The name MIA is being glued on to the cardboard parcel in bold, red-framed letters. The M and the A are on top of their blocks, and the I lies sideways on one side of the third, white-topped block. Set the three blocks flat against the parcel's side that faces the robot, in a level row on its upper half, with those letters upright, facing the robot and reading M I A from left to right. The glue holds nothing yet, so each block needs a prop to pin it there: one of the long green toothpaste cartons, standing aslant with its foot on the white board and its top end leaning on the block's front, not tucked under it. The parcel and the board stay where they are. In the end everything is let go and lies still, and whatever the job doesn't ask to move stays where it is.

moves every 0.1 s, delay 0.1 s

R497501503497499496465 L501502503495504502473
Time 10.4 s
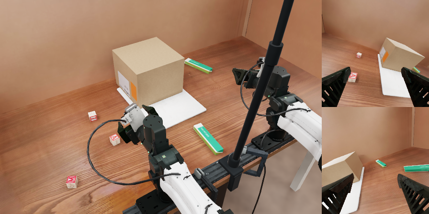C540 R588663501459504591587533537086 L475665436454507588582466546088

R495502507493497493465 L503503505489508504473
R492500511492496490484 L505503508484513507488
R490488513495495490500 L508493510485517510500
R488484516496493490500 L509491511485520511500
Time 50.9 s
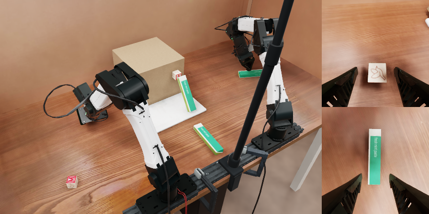C540 R614695556542591504513499401060 L427705479474573563592499539068

L501502504
L501499504
L501498504
L501498503
L501498503
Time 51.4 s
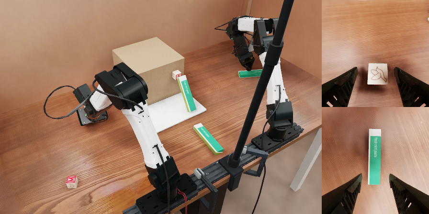C540 R614695556542591504513499401060 L426706479474573563592499539068

L501499502
hold
hold
hold
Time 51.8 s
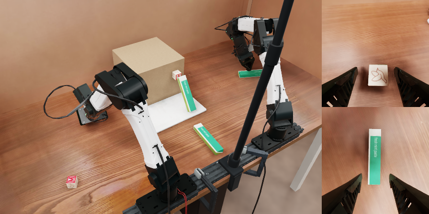C540 R614695556542591504513499401060 L426705480473572564592499539068

hold
L501501500500500500460
L501501500500500500460
L501501500500500500460
L502501500500500500469
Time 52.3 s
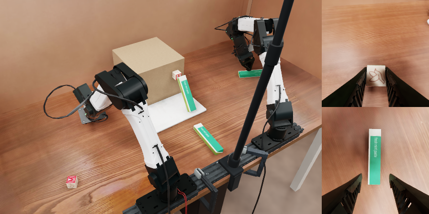C540 R614695556542591504513499401060 L426705480473572564592500539031

L502501499500500500470
L502502499500500499470
L502502499
L502502499
L502502499
L502502499
L502502499
L502502499
L502502499
L506488498499497499490
L511475497498494499490
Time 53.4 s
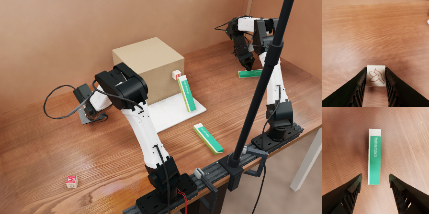C540 R614695556542591504513499401060 L426705480473572564592499540030

L522471493498486499490
L527468491499480501490
L527468489500475502490
L525471485500471502490
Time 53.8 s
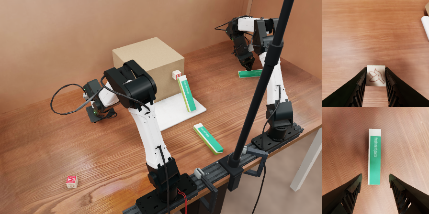C540 R614695556542591504513499401060 L440701477468577555585498553030

L523476481500468502490
L523478479501467503490
L523479478502467504490
L523479477503466505490
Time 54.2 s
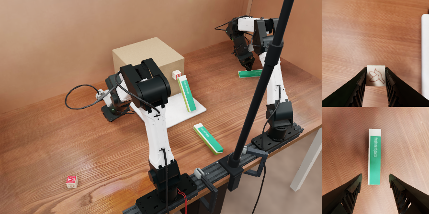C540 R614695556542591504513499401060 L453700470456581539568501573030

L510480483504474506490
L510481483506474507490
L516483479505472508490
L514483484505478507490
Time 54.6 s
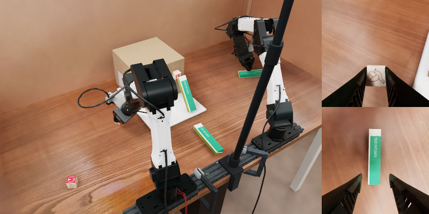C540 R614695556542591504513499401060 L461700464447580527551505586030

L513483486508477508490
L515484482507474509490
L521489480507474509490
L517490486510475509490
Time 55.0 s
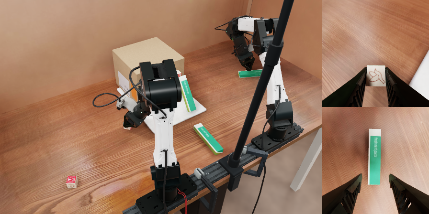C540 R614695556542591504513499401060 L469701458440579516536509593030

L508491491510478509490
L504497494508482508490
L501498499508486508490
L501497502507490507490
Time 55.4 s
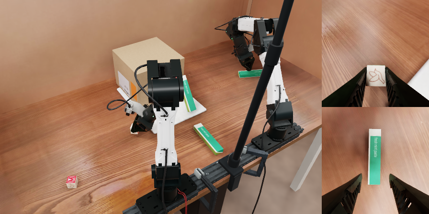C540 R614695556542591504513499401060 L474703454434575508518505598030

L500496502505492506490
L498494503504494506490
L496495505504496505490
L495495506503498505490
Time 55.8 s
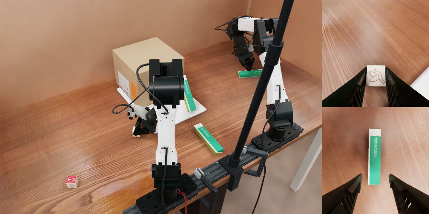C540 R614695556542591504513499401060 L475705453433574506512503599030

L495498505502499505490
L495500506502499505490
L495499504501500504490
L496499502500500503490
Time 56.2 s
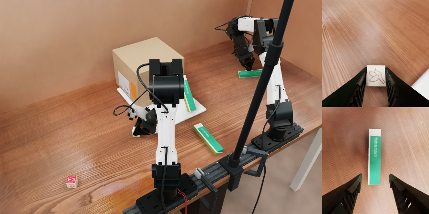C540 R614695556542591504513499401060 L475705454432573507511501599030

L497499501
L497499501
L497499500
L497499500
L498499500
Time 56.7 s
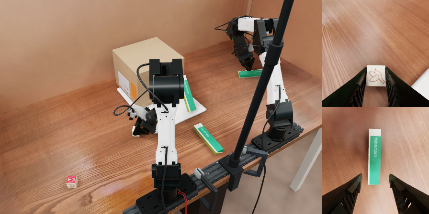C540 R614695556542591504513499401060 L475705454431572507511501599030

L498499500
hold
hold
hold
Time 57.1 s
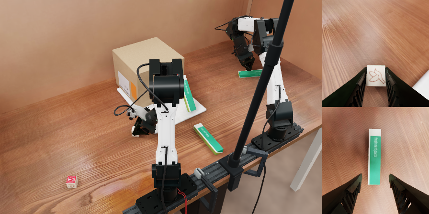C540 R614695556542591504513499401060 L474705454430571507511502599030

hold
R500500500500500500520 L500499501500500500540
R500500500500500500520 L500499501500500500540
R500500500500500500510 L500499501500500500530
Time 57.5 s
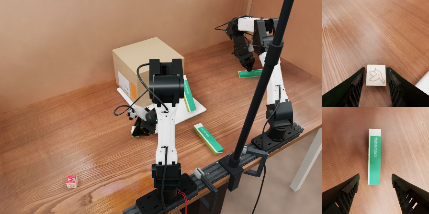C540 R614695556542591504513499401079 L474706454430571506511503599068

L500497502
L500497503
L500497503
L500497503
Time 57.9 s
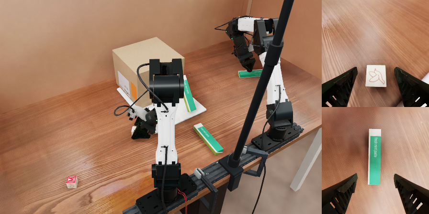C540 R614695556542591504513499401080 L474706454430571506511502599069

L500498501
hold
R501503501 L500487501
R501506502 L500475500
R502510503 L501469504499506500500
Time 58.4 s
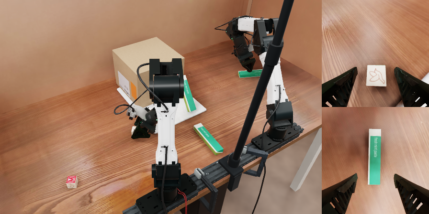C540 R614695556542591504513498401080 L474703453430572504512506599069

R503514503 L502468509498511500500
R504516503 L503477508492517500500
R504517501 L504485506488520500500
R504518498 L504490504485522499500
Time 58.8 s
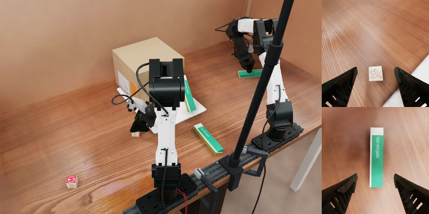C540 R614698558542591506512501401080 L474697455431572508524512596069

R504519496497500500500 L505490504485523499500
R504518494496500500500 L505490504485524499500
R503517495497500500500 L505491504485524500500
R502516495 L505492502485524500500
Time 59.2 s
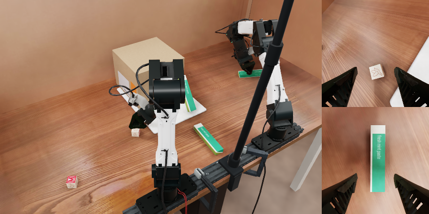C540 R615701558542591505512500401080 L475695456433574511547529583069

R502516495 L504493502485524500500
R502516494497499500500 L504494501485524499500
R502515494497499500500 L504496500484524499500
R503514494497499500500 L504497499484524499500
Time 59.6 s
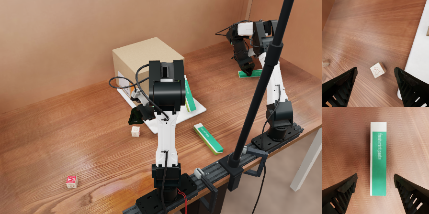C540 R615703558542591505512500401080 L476693457436576515564542564069

R502513494497499500500 L504497499485524499500
R502513494497499500500 L503497499485524499500
R502513494 L502497498485524499500
R502512494 L501498497485523499500
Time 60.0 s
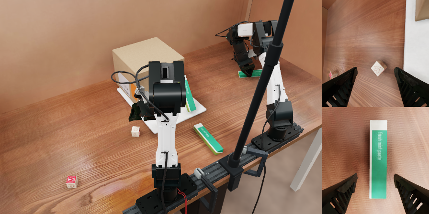C540 R615705558542591505512500401080 L477692458440578517577550539069

R502511494 L501498497485523499500
R502510495 L501498497485524499500
R502509495 L501498497485524499500
R501509495 L501498497485524499500
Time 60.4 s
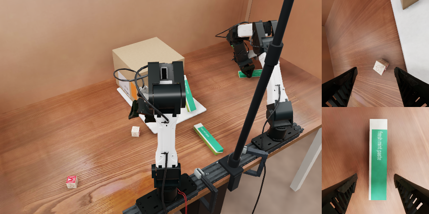C540 R616705558542591505512500401080 L477692458443581518582554516069

R501507495 L501498497486524499500
R500504497 L501497498491517499500
L501496498495510499500
L500497498499505499500
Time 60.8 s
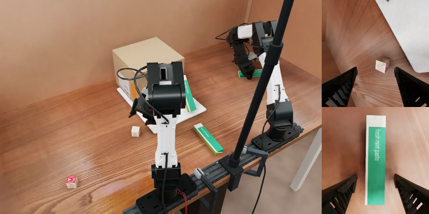C540 R616707557542591503513498401080 L477693457446583517583555492069

L500497499
L500497499
L500497499
L500498499
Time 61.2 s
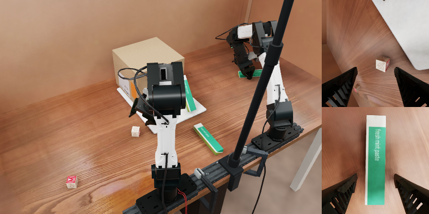C540 R616707557542591503513498401080 L477691458447583519583555491069

L500501498
L500503497
L500502498
hold
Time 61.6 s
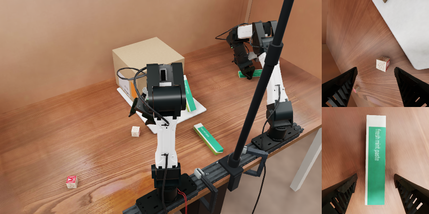C540 R616707557542591503513498401080 L477692457448583519583554491069

hold
hold
L500500500495506500500
L500500499491513500500
L500500500487519500500
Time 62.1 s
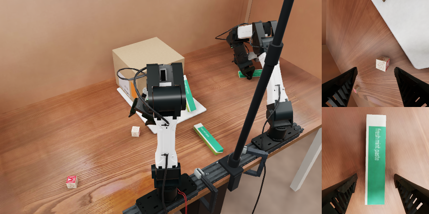C540 R616707557542591503513498401080 L477692457449584519583554486069

L501499500485522501500
L501499501485524501500
L501497504486525501500
L501497504486525500500
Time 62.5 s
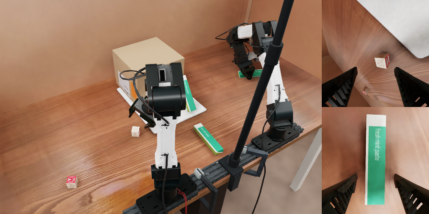C540 R616707557542591503513498401080 L477693456452586517577551461069

L501496505486525500500
L501495506486525500500
L500495507486526500500
L500497506486526500500
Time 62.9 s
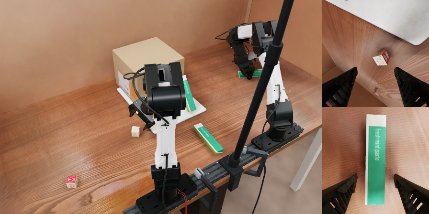C540 R616707557542591503513498401080 L477693455456589514563542434069

L500499506486526500500
L501500505486526500500
L501501505485526500500
L501502504484526499500
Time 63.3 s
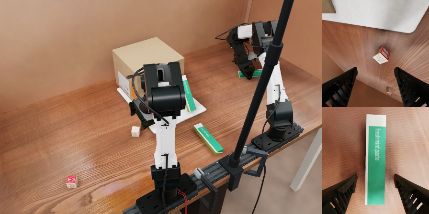C540 R616707557542591503513498401080 L477692455458590513546534418069

L500504505484525499500
L500506505484525499500
L500507504484526499500
L500507504484526499500
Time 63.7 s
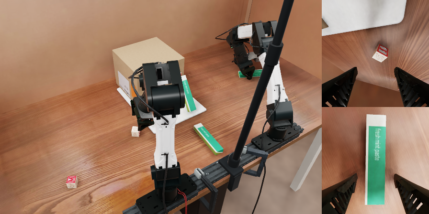C540 R616707557542591503513498401080 L476693455460591510525522406069

L500507503484526499500
L500508503484525499500
L500508503484525499500
L499515504487520499500
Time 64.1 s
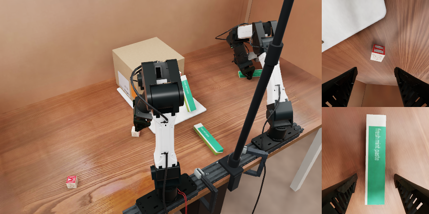C540 R616707557542591503513498401080 L476694455462592507502508400069

L499520504491515499500
L500520503493510499500
L501521499494506498500
L502523496493504498500
